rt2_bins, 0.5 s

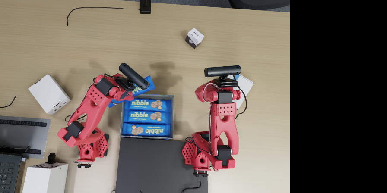R 185 -174 159, 39 4 -92, -48 86 -16, 44. L 160 62 163, 26 -19 -95, 88 44 16, 35. Camera 3 -3 700, 25 2 -97, 7 -100 0

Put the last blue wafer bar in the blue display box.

0 128 128 128 128 128 128 160 98 99 128 127 127 73 191
